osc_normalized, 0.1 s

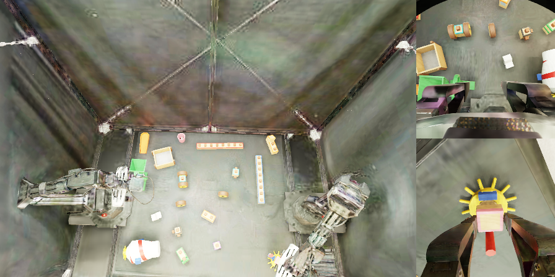R -222 -321 49, 1 -1 -100, -85 53 -1, 30. L 29 312 214, 6 -35 -94, -100 -2 -6, 51. Camera -219 11 1244, 44 0 -90, 3 -100 2

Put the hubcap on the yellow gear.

[0.003, 0.003, 0.000, 0.000, 0.000, 0.000, 1.00, 0.000, 0.000, 0.000, 0.000, 0.000, 0.000, -1.00]
